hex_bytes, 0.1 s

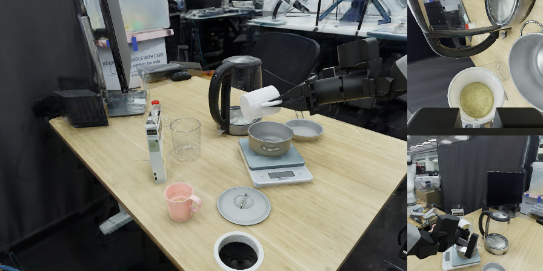R 159 253 590, -84 32 43, 20 93 -30, 7. Camera 443, -2 50 87, 100 4 0

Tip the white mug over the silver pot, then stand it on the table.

7E77F97EF76A851762FFF
